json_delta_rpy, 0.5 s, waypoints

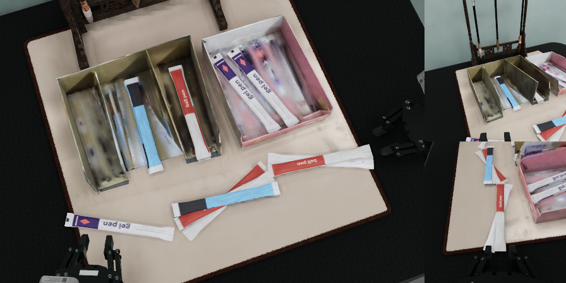R 417 -313 49, 1 81 -59, 100 -6 -6, 28. L 366 165 128, 87 -30 -40, -32 -95 1, 28. Camera 179 49 1000, 31 -9 -95, -28 -96 0

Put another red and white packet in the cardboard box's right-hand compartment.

{"right": {"position": {"x": 0.3, "y": 0.3, "z": 0.5}, "rotation": {"roll": 0.0, "pitch": -0.1, "yaw": -0.1}, "grip": 0.39}, "left": {"position": {"x": -3.4, "y": 29.2, "z": 16.5}, "rotation": {"roll": 1.8, "pitch": 3.5, "yaw": -3.1}}}
